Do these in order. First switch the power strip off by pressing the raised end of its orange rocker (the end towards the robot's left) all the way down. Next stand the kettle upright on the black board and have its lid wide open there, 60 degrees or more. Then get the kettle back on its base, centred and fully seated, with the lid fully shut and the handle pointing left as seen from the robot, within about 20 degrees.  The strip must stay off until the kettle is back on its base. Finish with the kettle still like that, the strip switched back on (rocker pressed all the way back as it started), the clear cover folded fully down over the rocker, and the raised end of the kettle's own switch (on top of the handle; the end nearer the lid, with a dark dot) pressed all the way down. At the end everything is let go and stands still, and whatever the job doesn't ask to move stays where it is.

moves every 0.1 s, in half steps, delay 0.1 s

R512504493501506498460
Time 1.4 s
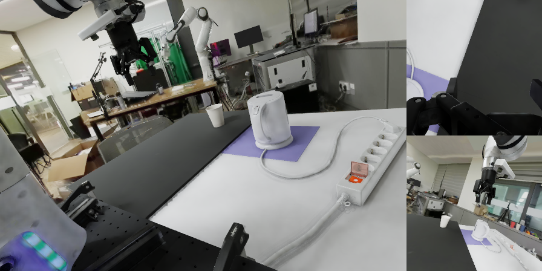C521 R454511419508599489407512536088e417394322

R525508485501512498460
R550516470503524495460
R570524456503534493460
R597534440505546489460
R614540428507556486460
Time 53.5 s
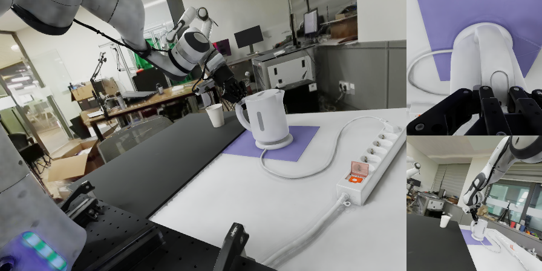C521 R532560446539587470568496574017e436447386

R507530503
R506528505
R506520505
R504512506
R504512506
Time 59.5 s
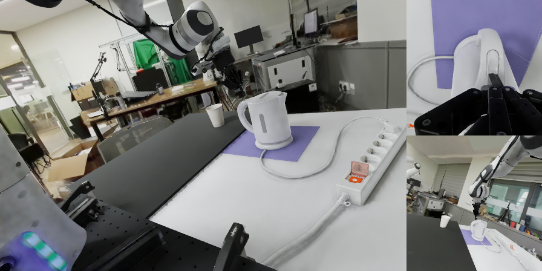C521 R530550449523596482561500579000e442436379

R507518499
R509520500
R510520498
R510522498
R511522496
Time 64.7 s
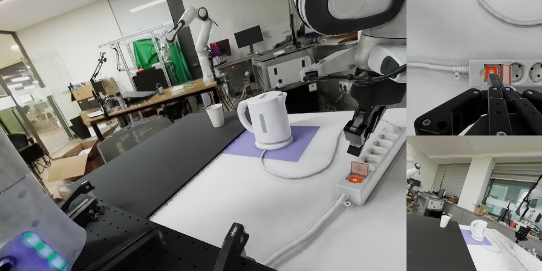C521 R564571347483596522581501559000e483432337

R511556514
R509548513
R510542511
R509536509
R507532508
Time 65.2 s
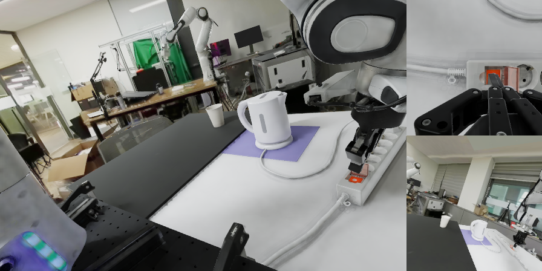C521 R564582348483596522581501559000e487439338

R507522508
R506512510
R504504511
R504500511
R504498511
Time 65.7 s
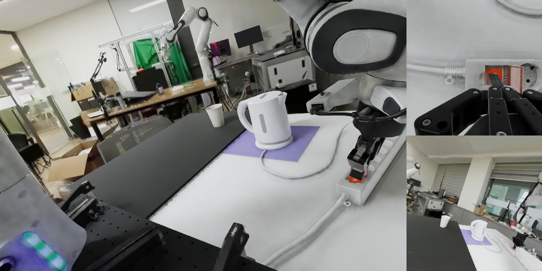C521 R565585348483596522581501559000e488442338

R501498507
hold
hold
hold
hold
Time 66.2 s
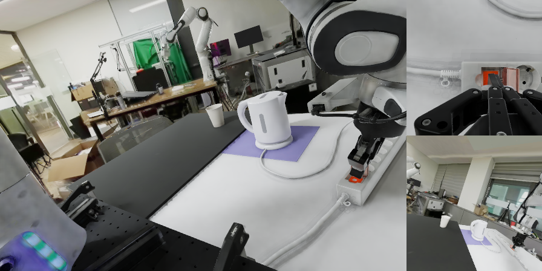C521 R566585349483595524581500559000e489443337

R500502500
R501508498
R501514498
R502518496
R503524495
R506526492
R507526490
R510526489
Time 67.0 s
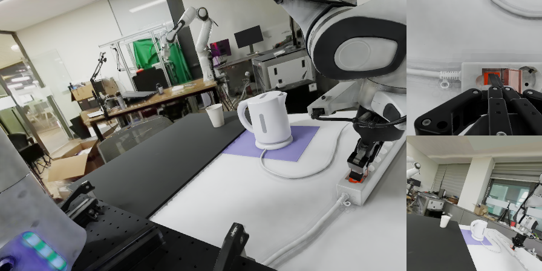C521 R565587349483596524581500559000e489444337

R509526491
R507528490
R504528491
R503528493
R503528493
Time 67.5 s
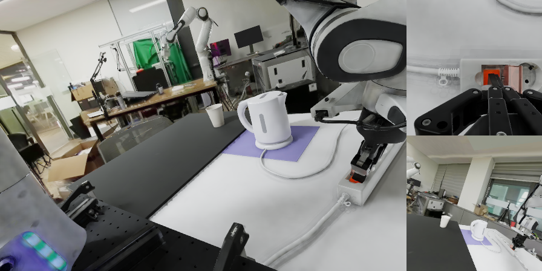C521 R567588348483595525581499559000e490444336

R503528493
R503528493
R503528493
R503528493
R503528493
R503514495
R499498497
R497480501
R496460505
R494438504
R488420501
R490422506487498498500
R494428513478500494500
R505454527467502486500
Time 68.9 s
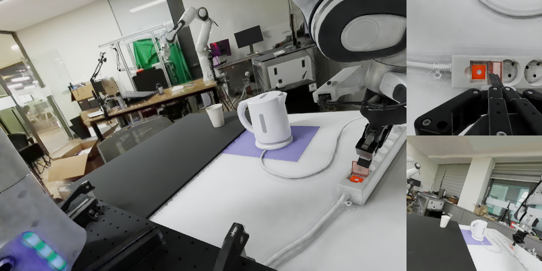C521 R570579350486596524579496561000e488440337

R519476535458504480500
R517504530459504478500
R515522520465504481500
R505540498475506488500
R499550479481506493500
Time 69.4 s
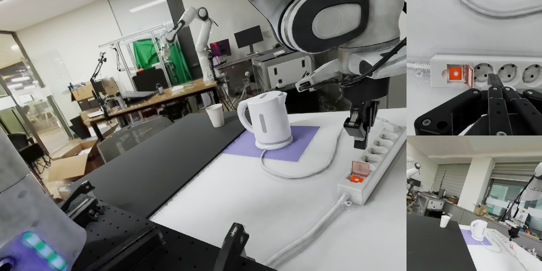C521 R575576358498600507579497562000e482439347

R497548470486506498500
R498540472489506499500
R501524480492504498500
R503512488494504499500
R505502494496504500500
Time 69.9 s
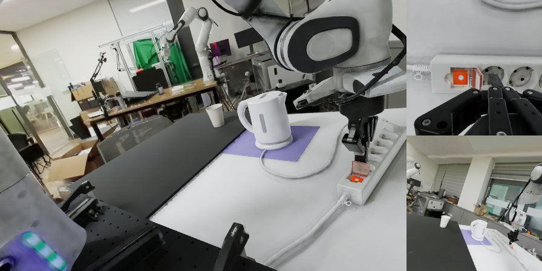C521 R574584356500600502579499561000e483443350

R504500495496504500500
R504500495496504500500
R503500495496504500500
R503502495
R503502495
hold
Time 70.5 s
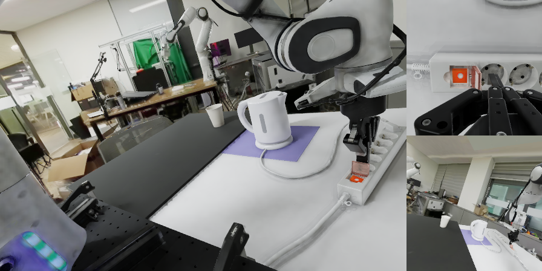C521 R574584355500600501580499560000e483444350

hold
hold
R496498500
R496498500
R496498498
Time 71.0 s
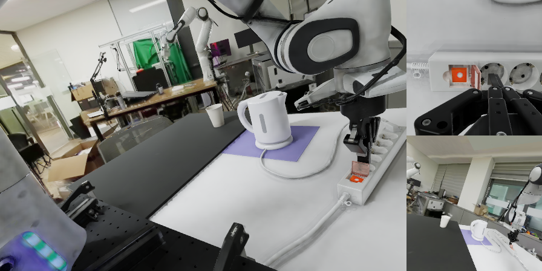C521 R574584355500600500580500560000e483445351

hold
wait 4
R491498496
R480498491
R470498484
R462498477
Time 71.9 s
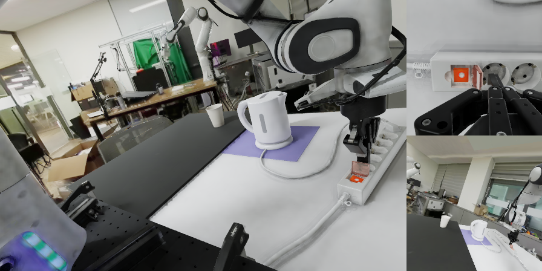C521 R574584355499600499580501560000e483444351

R457496475
R457494475
R458494478
R458496480503496495500
R466502488504496495500
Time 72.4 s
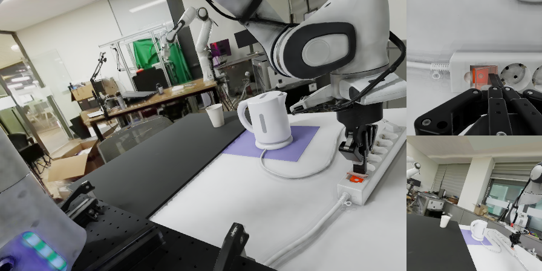C521 R569586350498600498581503559000e482443351

R473506496504496495500
R480508504505498494500
R487510505505498494500
R490512506505498494500
R491518505504498495500
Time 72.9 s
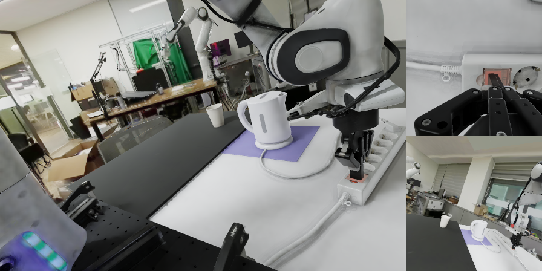C521 R566587349498600498581503559000e482442351

R491518505504498495500
R491518505504498495500
R491518505504498495500
R491518505504498495500
R491518505504498495500
R491518505504498495500
R491516505
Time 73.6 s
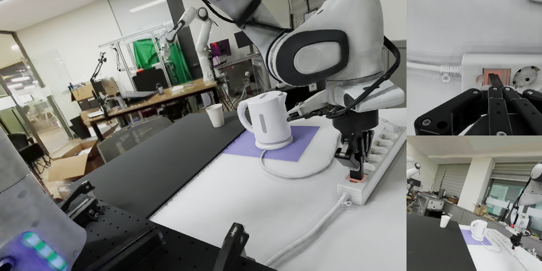C521 R566587349499600498581502559000e482441351

R491516505
R491516505
R491516505
R492504503
R494492504
R497470501504498497540
R498448499504498497540
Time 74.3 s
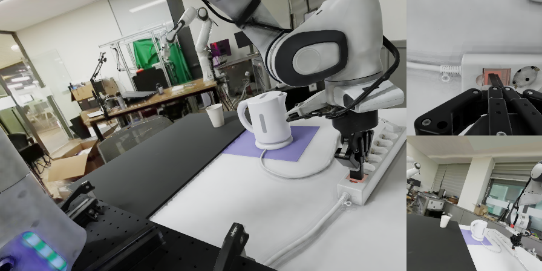C521 R566587349499600498580502559002e481441350

R496422498503498499540
R490400493503498499540
R482398491502498501540
R476402491501498503540
R472424493501498503540
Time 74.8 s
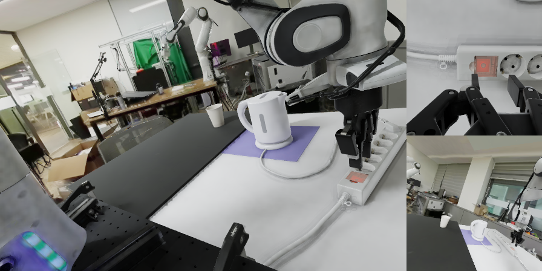C521 R568576349501600500580499560045e479435349

R473442492499498502537
R475462492499498502528
R477476493498500504518
R481482493498500504509
R484484492
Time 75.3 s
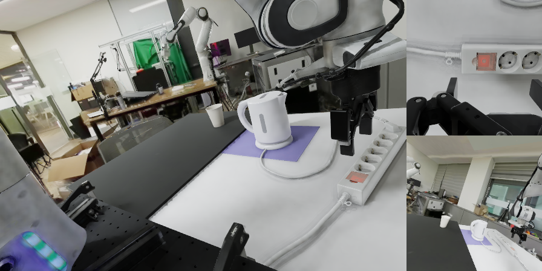C521 R567569349501600501580499560087e475429348

R486484493
R487484494
R488484497
R492488498
R496492500
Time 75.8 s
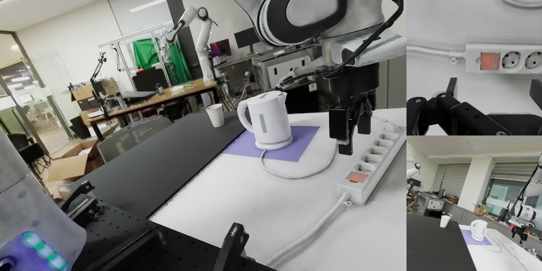C521 R565568348500600500580500561087e474428348

hold
hold
hold
hold
hold
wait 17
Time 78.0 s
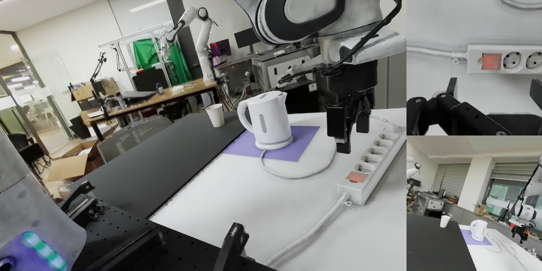C521 R565567348499600500580501560087e474427348

hold
hold
hold
hold
hold
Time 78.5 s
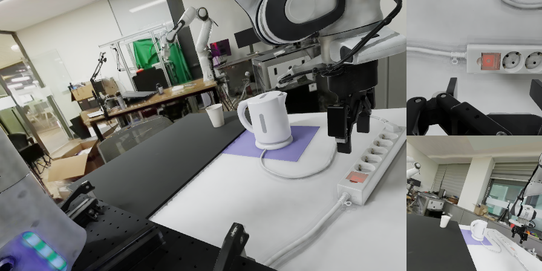C521 R565567348500600500580501560087e474427348

done
